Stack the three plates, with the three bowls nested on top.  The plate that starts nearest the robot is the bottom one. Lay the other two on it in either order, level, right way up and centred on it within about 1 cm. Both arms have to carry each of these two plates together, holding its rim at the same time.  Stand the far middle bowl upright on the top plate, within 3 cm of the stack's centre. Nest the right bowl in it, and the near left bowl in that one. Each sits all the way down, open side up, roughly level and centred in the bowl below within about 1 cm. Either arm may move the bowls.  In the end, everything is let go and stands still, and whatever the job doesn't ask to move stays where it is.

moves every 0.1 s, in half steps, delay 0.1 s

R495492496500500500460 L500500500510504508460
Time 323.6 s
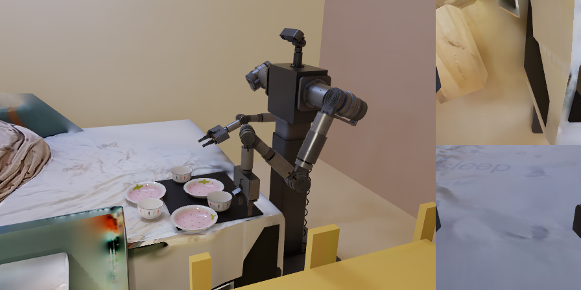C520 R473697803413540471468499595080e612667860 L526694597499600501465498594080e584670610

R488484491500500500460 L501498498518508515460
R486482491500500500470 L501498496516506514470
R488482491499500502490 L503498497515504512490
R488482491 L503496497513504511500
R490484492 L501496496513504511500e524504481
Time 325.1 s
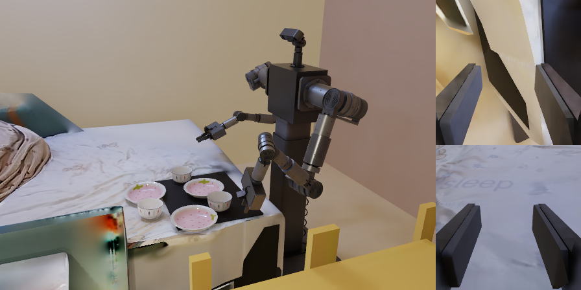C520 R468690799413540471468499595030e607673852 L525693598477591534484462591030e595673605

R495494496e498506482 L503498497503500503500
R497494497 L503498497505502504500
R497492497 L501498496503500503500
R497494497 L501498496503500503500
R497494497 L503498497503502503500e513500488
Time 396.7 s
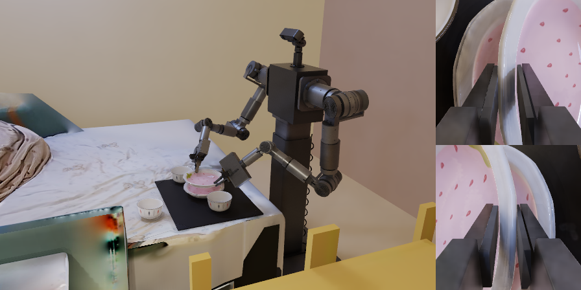C520 R470703708481565426465566567009e537684816 L496703673425565507448435555009e618689640

R500506500 L502508501e509502512
R500506500 L502506501e509502512
R500504500 L501508503
R500504500 L499506502
R502506501 L500506500
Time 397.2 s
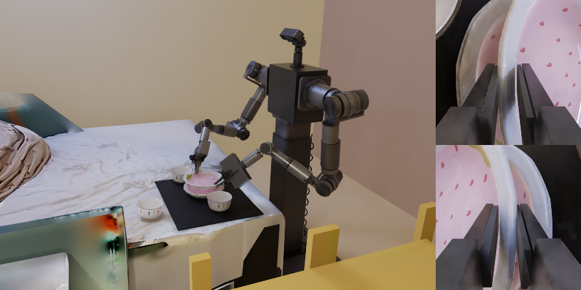C520 R470704708481565426465566566009e538685816 L496704673425566507448435555009e620689640

R503504499 L500506500
R501504498 L502506501
R500504500 L502506501
R500504500 L500506500
R500506500 L500506500
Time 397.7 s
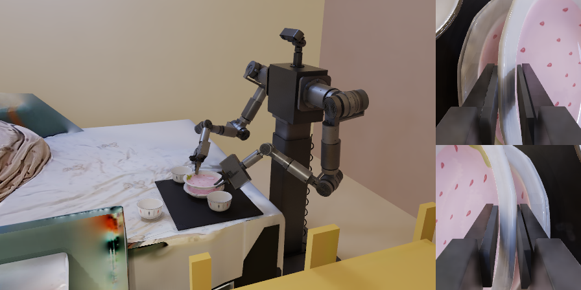C520 R470705708481565426465566566009e538685816 L496705673425565507448435555009e620689640

R501504498 L502506501
hold
hold
hold
hold
R502500501500500500522 L500500500500498500522
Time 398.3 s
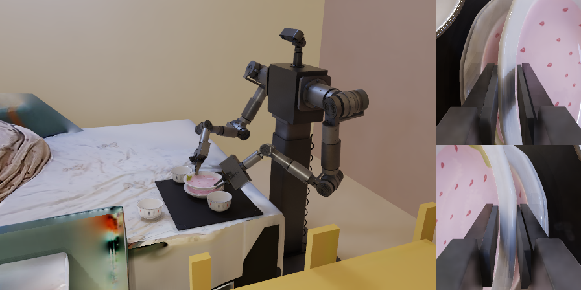C520 R470706708481565426465566566009e538685817 L496706673425565507448435555009e621689640

R500500500500500500522 L500500500500498500522
R500500500501502498513 L500500500502498501513
hold
hold
hold
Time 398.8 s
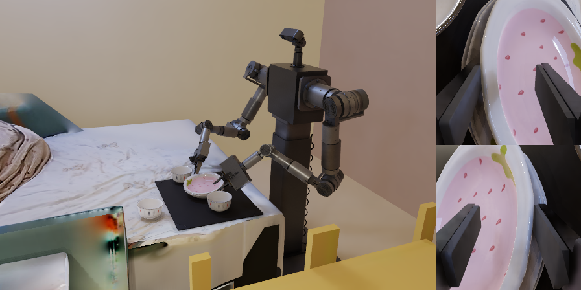C520 R470706708481565426465565567031e538685817 L496707673425565507448435556031e621689641

R504498508 L508498501
R505498515 L517498500
R498488516 L515490495
R490480516 L510480489
R486476514 L509476486
R490474509 L505474491
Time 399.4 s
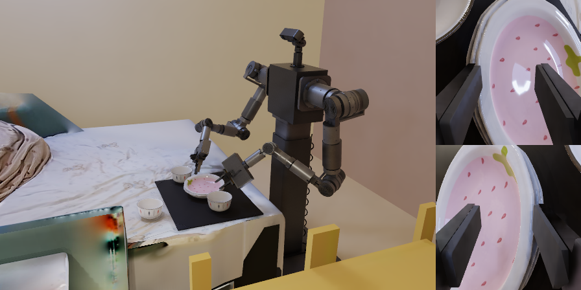C520 R471703711482565426465566567030e538685818 L499702672424565507449434555031e622689641

R494474504 L501472496
R497470503 L500470500
R497482503 L500482500
R496482501 L498482499
R497476501 L498474499
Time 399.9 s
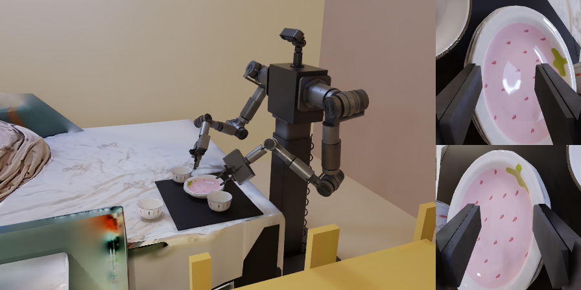C520 R470697712482565426465566566030e535684818 L500697671425565507448435555030e620689641

R497470501 L497468501
R497482501 L497480501
R498494499 L499494502
hold
hold
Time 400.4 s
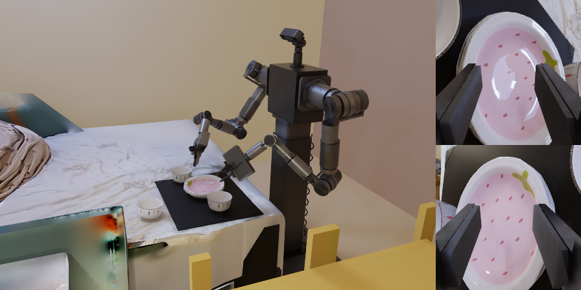C520 R470693712482565426465566566030e530682816 L499693671424565507449434555030e618689641

hold
R491506507506498500500e485494499
R466520528525496503500e447478494
R431526556545496504500e405456487
R401514585556500503500e378436484
R393488602556504503500e380424486
R403470599550508503500e396426488
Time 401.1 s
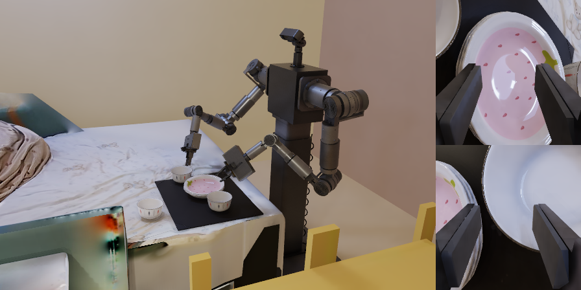C520 R454699729483589458463534586030e514673814 L499693671424565507449434555030e618689641

R431468567531508503500e432448493
R469480527510504502500e473478499
R492494505
hold
hold
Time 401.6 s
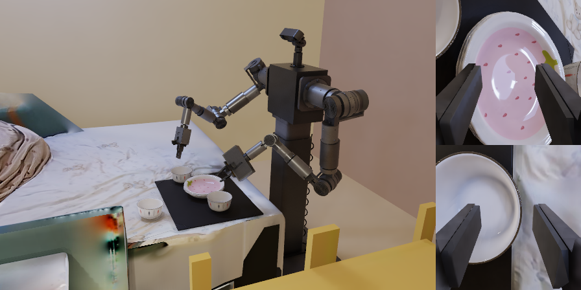C520 R445694737480593470466522591030e502665813 L499693671424565507449434555030e617689641

hold
L494502498498502499500e492498497
L478506490494502500500e480496497
L457510478485502499500e463494495
L438514467480502497500e445490493
L418514456477502498500e433484491
L403514444474504497500e423478489
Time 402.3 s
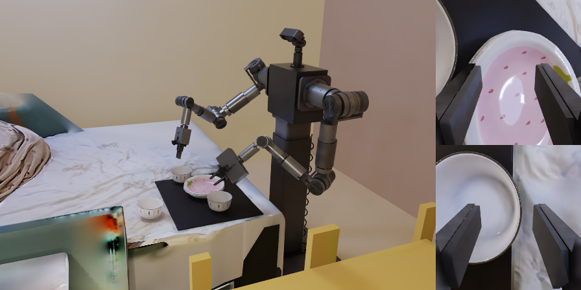C520 R445694737480593470466522591030e502665813 L487697665426567500449444565030e607686640

L393514432472504494500e410470489
L386510422473502492500e404462489
L386506416476502491500e400454489
L387498412478502490500e399446491
L392494412481502489500e398438493
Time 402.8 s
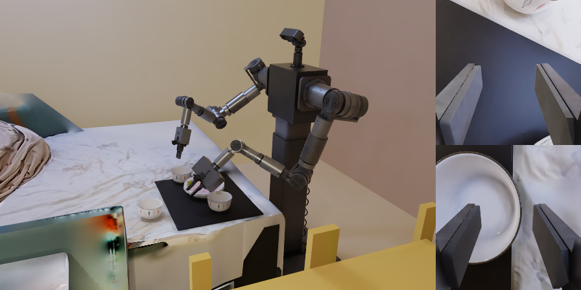C520 R445694737480593470466522591030e502665813 L460702645432572486448466578030e584676638

L400488419485502488500e402432494
L411484429488502487500e408428496
L421482442492504487500e415424499
L432480454496506488500e423424500
L444478467500506489500e434426501
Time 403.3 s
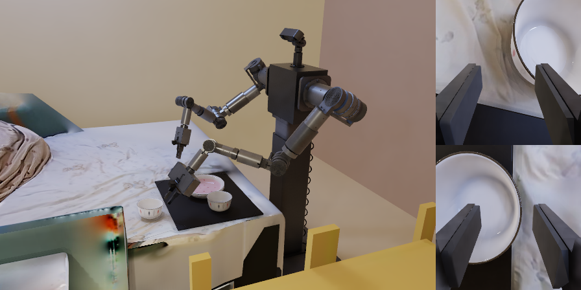C520 R445694737480593470466522591030e502665813 L439701627441578481448481583030e562660637

L454480479502508490500e444432503
L463482491503508492500e454438505
L471484498503506492500e464448504
L480486501502504494500e473460503
L489488502e487478502
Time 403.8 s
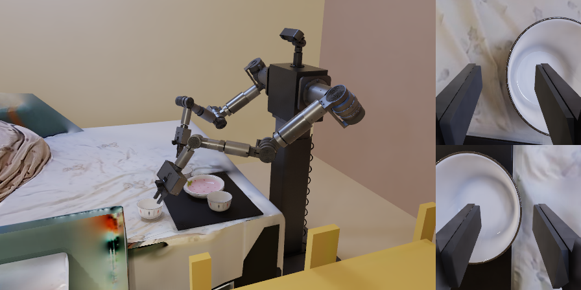C520 R445694737480593470466522591030e502665813 L430698625446583486452483586030e552647637

L496496499e496494501
hold
hold
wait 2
R500512500 L497512501
R501522503 L497522501
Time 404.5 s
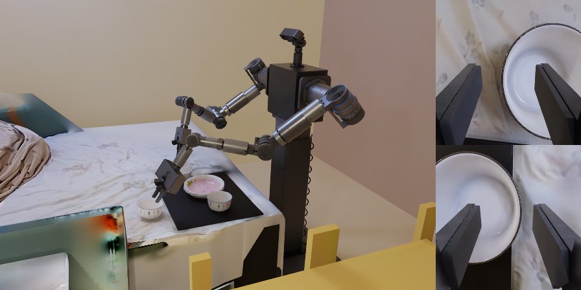C520 R445695737480593470466522591030e503665813 L429698625446583486452483586030e550645637

R502524505503500499500 L500524500499500502500
R501524504 L500522500e507512469
R499522502501500498500 L502524501e505508462
R502520501 L502522488497500501500
R501518503501500498500 L500518494
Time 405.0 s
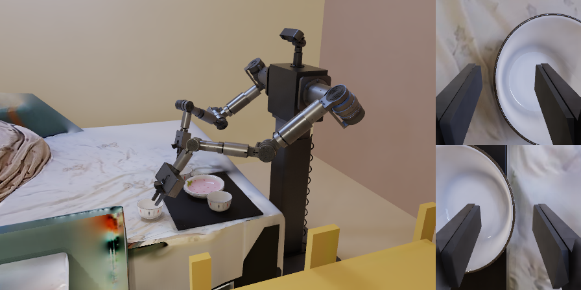C520 R445700738481594471466522592030e504667814 L429703626444582487453482586030e551645633

R502516501 L500518500
R500514500 L500516500e500496477
R500514500 L499514502e499496472
R501512498 L499512491
R503510499 L499510496
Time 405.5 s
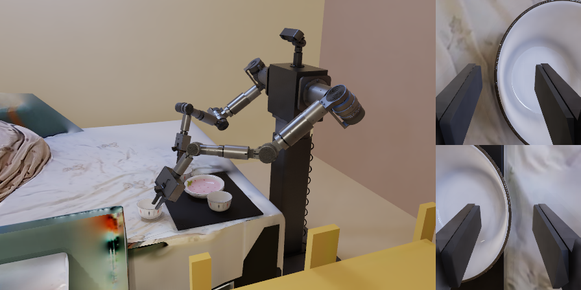C520 R445704738482594471467522592030e505668814 L428707626444582487453482586030e551645630

R501510498501500498500 L501508498
R500508500 L500508500e500498481
R501506498 L500508500e499494478
R501506498 L498506493
R501506498 L499506497
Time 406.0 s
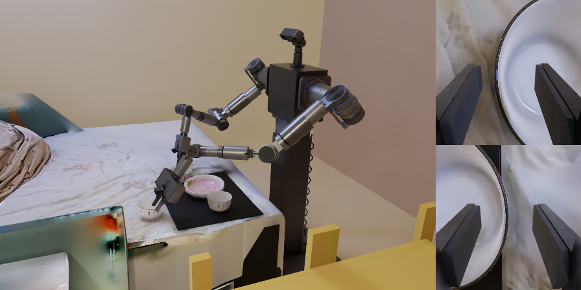C520 R445706738482594471467522592030e506668814 L428709626444582486453482586030e551644627

R501506498 L500506500
R503506499 L500504500e499496485
R503506499 L500504500e499494480
R501506498 L498504493
R501504498 L499506497
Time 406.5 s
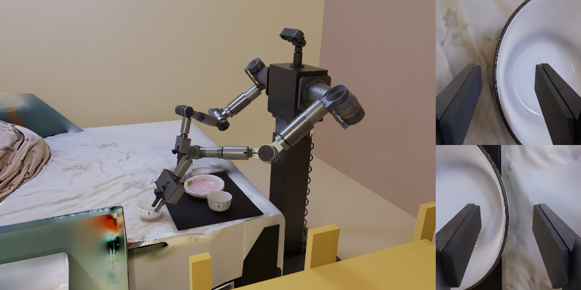C520 R445708738482594471467522592030e506668814 L428710626444582487453482586030e550643626

R501504498 L500504500
R501504498 L500504500
R501506498 L500506500e498496487
R501506498 L500506500e499494485
R500504500 L499504496
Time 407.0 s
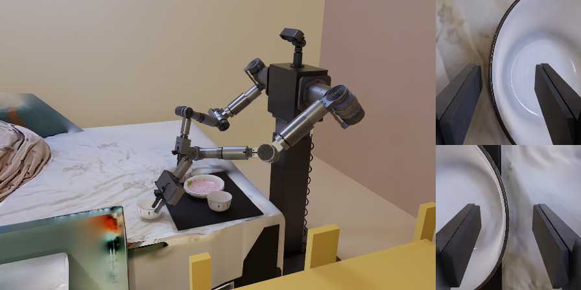C520 R445709738482594471467522592030e507669814 L428711627444582487453482586030e550642625

R501504498 L499504497
R501504498
R500502500500500500494 L501502498499500502494
R500500500500500500494 L500500500499500502494e502500490
R500500500500500500487 L502502501500500500487e499496491
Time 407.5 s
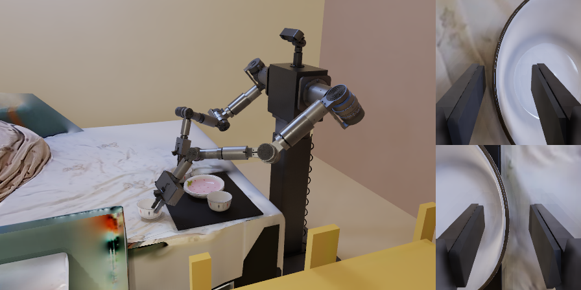C520 R445709737482594471467522592025e507669814 L428712627444582486453482586025e550642624

R500500500502500501487 L501500496498500499487
R500500500500500500490 L501500498500500500490
R501498498500500500492 L500500500500500500492
R500500500500500500495 L501500498500500500495
L500500500500500500495
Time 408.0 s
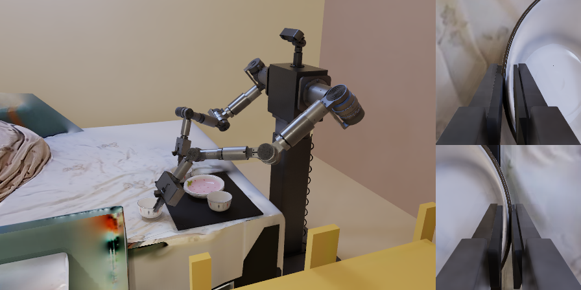C520 R445710737482594472467521592004e507669814 L428712626444581486453482586005e550641623

L500502500500500500495
L501502498500500500495
R500500500500500500504 L501500498500500500504
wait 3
R500488500 L500490500
R500476500 L500480500
R500470500 L497476501
R498472499 L498478499
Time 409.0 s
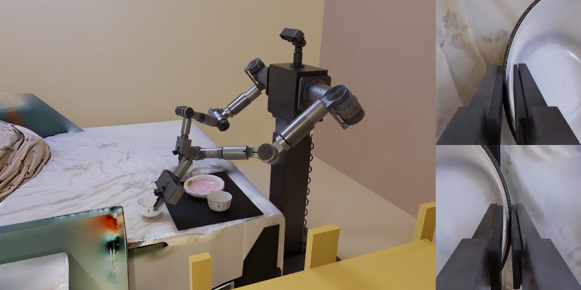C520 R446707738483595472467521592004e506668814 L428709627444581486453482587005e550641622

R498474499 L498478499
R498472499 L498476499e495486483
R498470499 L498474499e496484482
R498474499 L498476495
R499472497 L499478497
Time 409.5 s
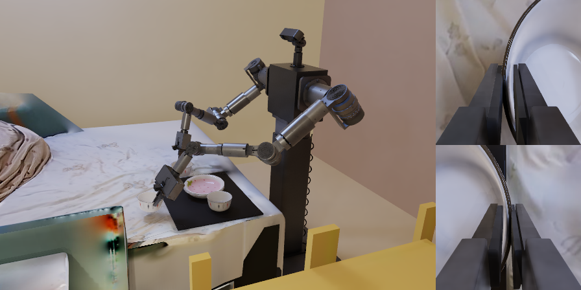C520 R446700738483595472467521592004e504666813 L428704627444581486453482586005e549639620

R499470497 L500478500
R499470497 L500476500
R498474499 L498478499
R498474499 L498476499
R498470499 L498476499
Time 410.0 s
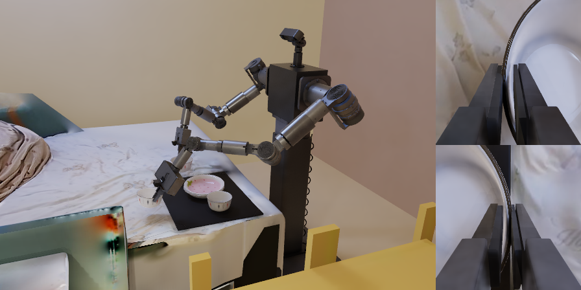C520 R446694738483595472467521592004e501664811 L428698627444582486453482586005e549638618

R499468497 L498474499
R499474497 L500478500
R499486497 L498488499
R498494499
hold
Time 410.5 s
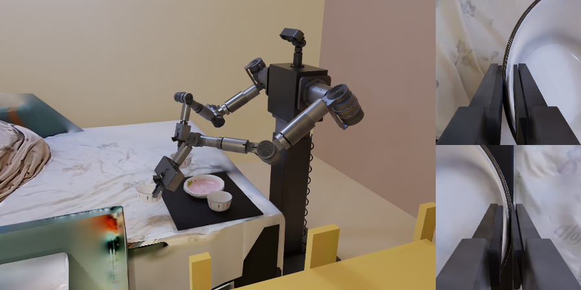C520 R446689738483595472467521592004e499662810 L428694627443581486453482587005e548637617

hold
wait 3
L504500508e502502501
L515502524501502498500e506512502
L529504549499506497500e512524502
L546506572499508497500e518536502
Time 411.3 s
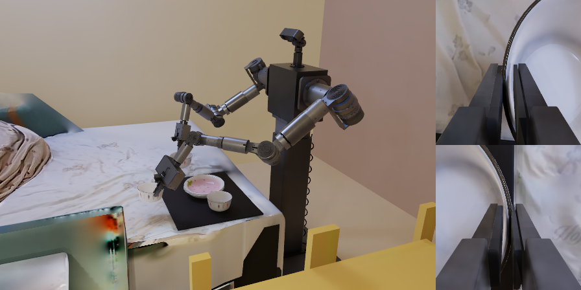C520 R446689738483594472467521592004e499661810 L431694631444582487454483587005e550639618

L564506589499510496500e526546505
L581506599501510496500e530552506
L595502609503510497500e536556507
L608502607503512497500e539556510
L614496601505512498500e541556511
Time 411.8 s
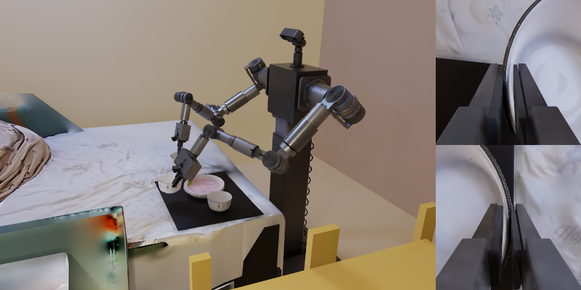C520 R446689738483594472467521592004e499661810 L452693657446584492462483591005e557651619

L619494590508510496500e541552511
L616490578508508496500e540548512
L607488564508506496500e536542511
L592488550508504496500e533534510
L569492533507504498500e526526505
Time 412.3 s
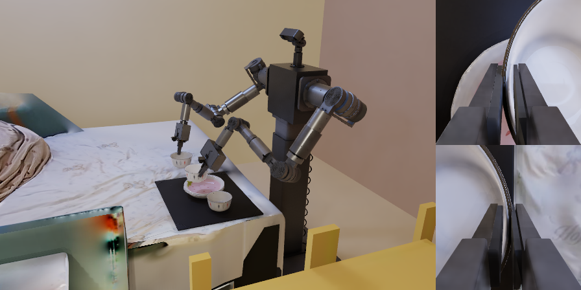C520 R446689738483594472467521592004e499661810 L480690675448586500466479592005e565662622

L542496519e518516502
L516500508e508508501
L504500501
hold
hold
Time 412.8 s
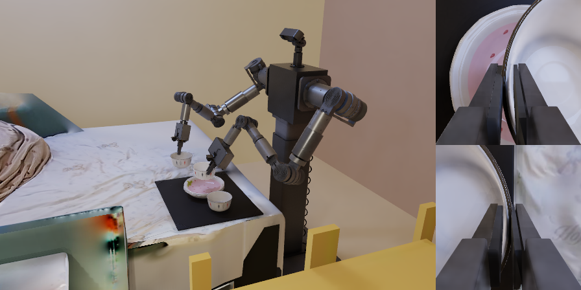C520 R446689738483594472467521592004e499661810 L486689677449586502467478592005e569665623

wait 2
L498512499
L497524497
L500528494e531532526
L500528494e537538539
L503530503
L501524503
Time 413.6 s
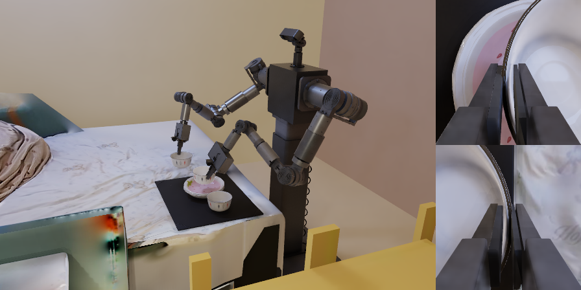C520 R446689738483594472467521592004e499661810 L486696675449586502467478592005e574670627

L501520498e522520523
L501518498e524522528
L504518506
L501514503
L500512500
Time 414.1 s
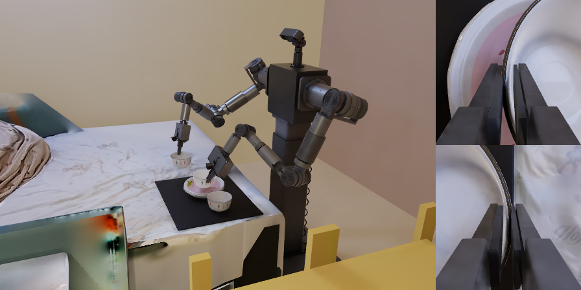C520 R446689738483594472467521592004e499661810 L485700675449586502467478592005e578673630

L501510498e515512518
L501510498e516514521
L502512505
L501510503
L500508500
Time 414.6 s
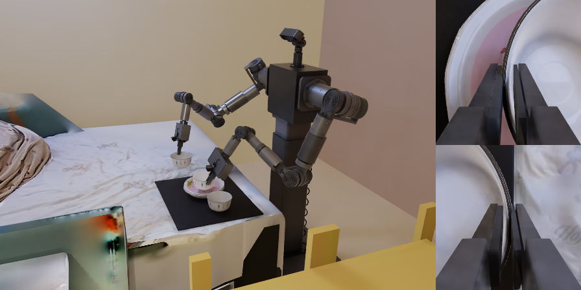C520 R446689738483594472467521592004e499661810 L485702675449586502467478592005e581675632

L500508500
L500508500e510508512
L500506500e510508514
L503506503
L502504501
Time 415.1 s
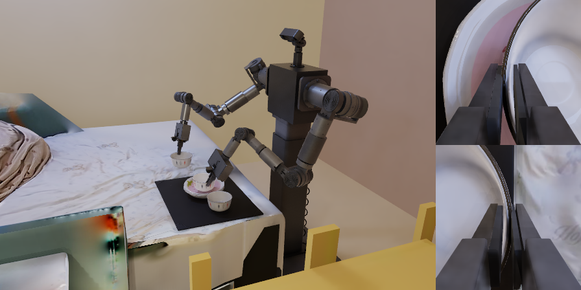C520 R446689738483594472467521592004e499661810 L485704675449586502467478592005e582676634

L500506500
L500506500
L500506500
L499504502
L499504502
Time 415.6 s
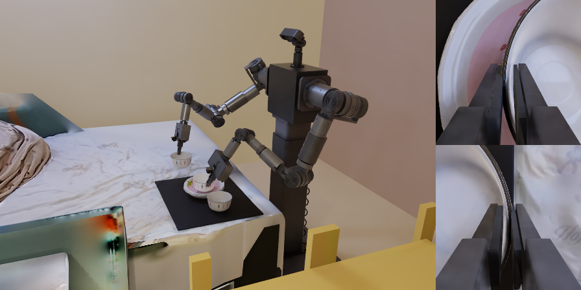C520 R446689738483594472467521592004e499661810 L485705675449586502467478592005e583677634

L500506500
L501506498
L500504500e507504509
Le507504511
hold
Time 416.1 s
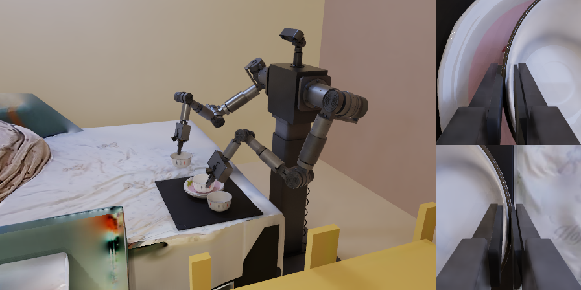C520 R446689738483594472467521592004e499661810 L485706675448585502467478592005e583677634

hold
hold
hold
L502500501500500500526
L502500501500500500526
L500500500500500500511
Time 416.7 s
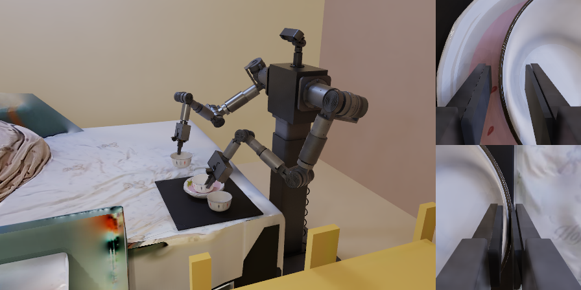C520 R446689738483594472467521592004e499661810 L485706675448586502467478592031e584677635

hold
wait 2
L501488498
L501478496
L501472496
L499482497
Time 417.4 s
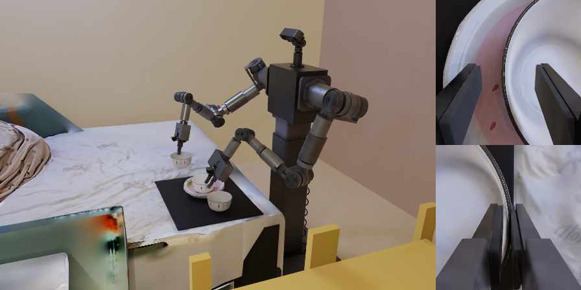C520 R446689738483594472467521592004e499661810 L486703674449586502467478592031e583677635

L498480499
L501474498
L498468499
L498480499
L497480501
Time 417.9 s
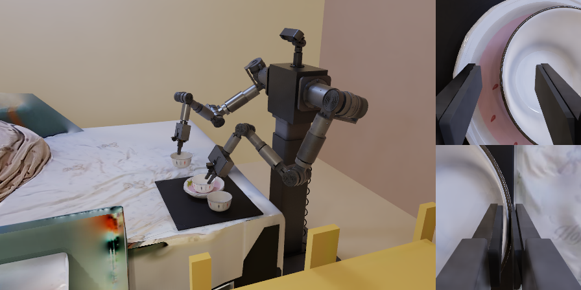C520 R446689738483594472467521592004e499661810 L486698674448586502467478592031e580675636

L500476500
L499470502
L497480501e486490491
L497492501e491494488
hold
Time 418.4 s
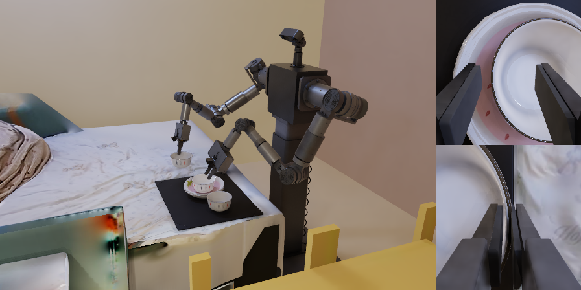C520 R446689738483594472467521592004e499661810 L485693675448586502467478592031e578674635

hold
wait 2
L505504487501502498500e502500494
L514512454500504489500e507502481
L527520414499508480500e510502467
L539518386502512477500e517504453
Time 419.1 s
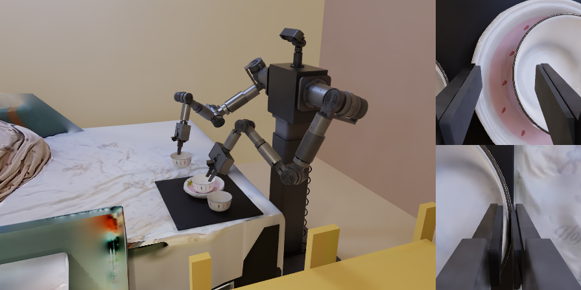C520 R446689738483594472467521592004e499661810 L489695666455589504470480593031e579674631

L547512375504514478500e522504444
L551504376504516482500e524502445
L550494391506518489500e524502451
L541490415506514494500e521500461
L525492447503508497500e511498476
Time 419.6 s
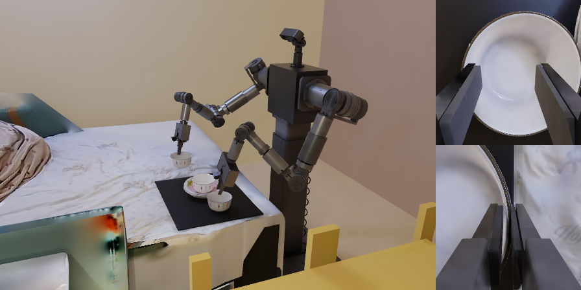C520 R446689738483594472467521592004e499661810 L502696638470594515482479596031e584674620

L508496477e503498491
L499500496
hold
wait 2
R507498486e498496493
R528492446e493488478
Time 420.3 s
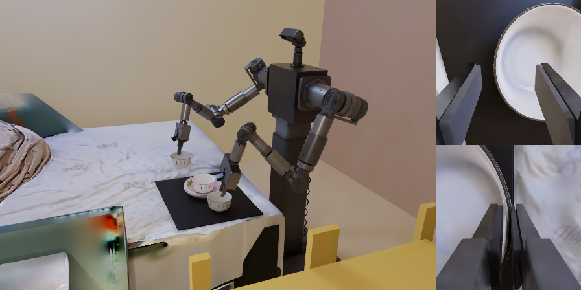C520 R446688737483595472468521592004e498660808 L503695635471594516484479596031e585674618

R556486403498496499500e486476457
R580480378e482466443
R594484376503496499500e481458436
R597488384506496502500e480452433
R587494406506498502500e484454439
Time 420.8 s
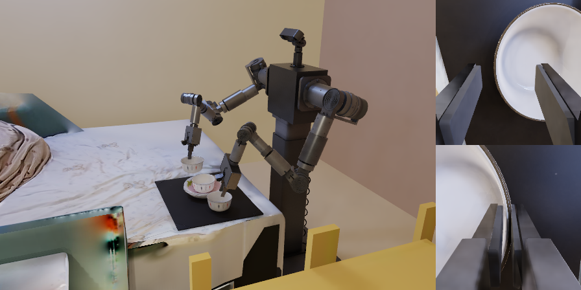C520 R467686709485595473468521592004e495654798 L503695635471594516484479596031e585674618

R571498434506498502500e489462454
R541500462e494474470
R516498485e496488488
R503498497
hold
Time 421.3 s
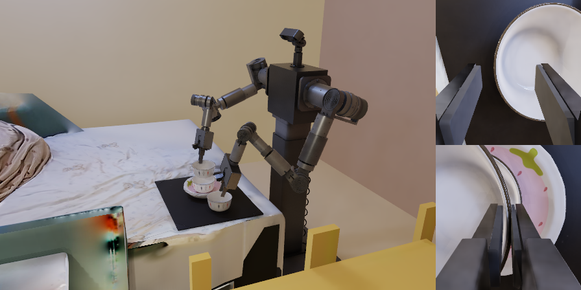C520 R476685700484595475467519592004e494648790 L503695635471594516484479596031e585674618

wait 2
R498512499 L501510498
R496520499 L501522496
R498522499e527526491 L501524496
R498520499e532532488 L501522498
R508520496 L501520498
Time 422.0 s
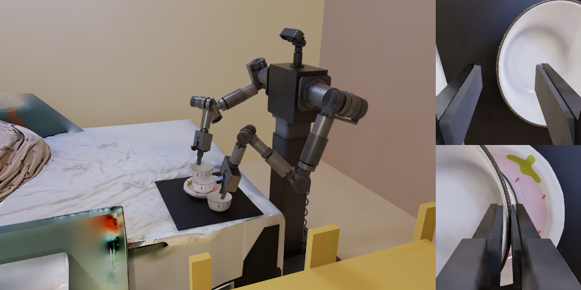C520 R475689700483595475467518592004e496650790 L502699635471594516484479596031e587675618

R505518498 L503518499499500502500
R500516500 L503516499
R500514500e524520492 L502516501
R502514501e529524489 L500514500
R510514497 L502514501
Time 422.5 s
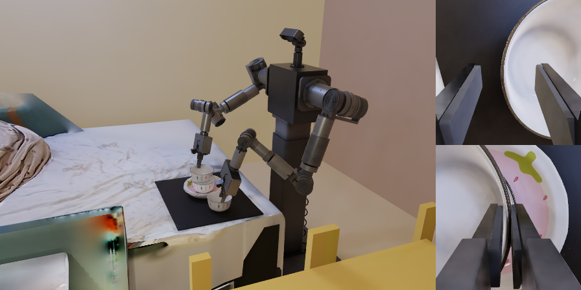C520 R475693699483595475467519592004e500655789 L502703635470594516484479596031e590677618

R503510499 L502512501
R500508500 L501512503e504506512
R500508500e517512493 L499510502e503506514
R500508500e520514492 L501508503
R505508498 L501506503
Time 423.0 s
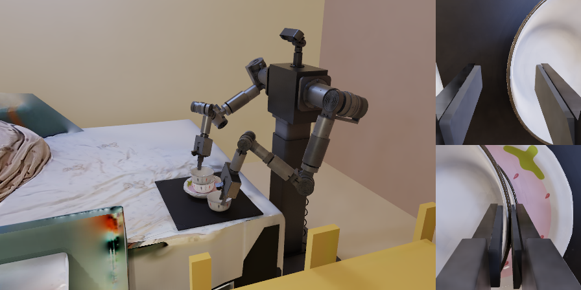C520 R475695699483595475467519592004e503657788 L503706635470594515484480597031e591678619

R503506499 L501506503
R503506499 L500506500
R500506500 L500506500
R500504500 L499506502
R500504500e515508493 L501506503
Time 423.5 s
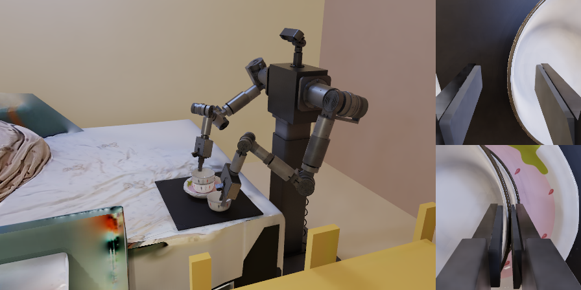C520 R476696699484595475467519592004e505659788 L503707635470594515484480597031e592678619

R500504500e517510493 L502506501
R505506498 L502506501
R503506499 L499506502
R500506500 L499506502
R500504500 L501504503
